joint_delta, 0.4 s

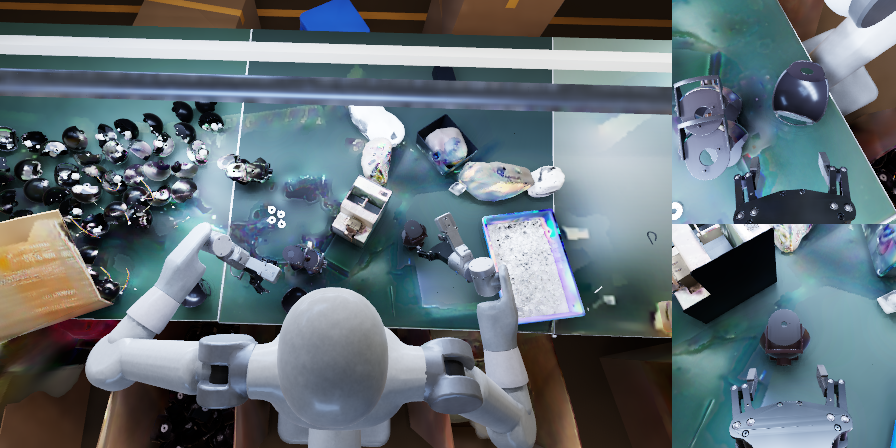R joints -29 42 20 -127 19 58 37, 350 -287 150, 53 31 -79, 51 -86 1, 71. L joints -10 67 31 -111 -5 3 -79, 234 212 111, -23 -47 -85, -92 39 3, 71. Camera 62 5 1277, 29 1 -96, 3 -100 0

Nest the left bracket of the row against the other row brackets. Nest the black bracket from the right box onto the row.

R513454453519477474451500 L310453755520562403506500
